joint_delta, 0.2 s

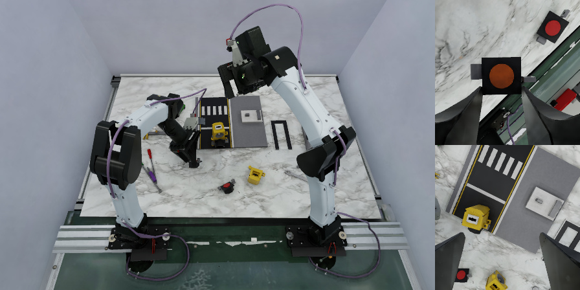R joints 32 123 140 -68 3 3, 432 -38 260, 56 30 -77, 47 -88 0, 85. L joints -17 110 81 -67 35 14, 259 136 82, -25 -52 -82, -37 -73 58, 43. Camera -108 40 840, 49 -1 -87, -1 -100 0

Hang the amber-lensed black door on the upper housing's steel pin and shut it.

R500500500500500500501 L569575544503639310457
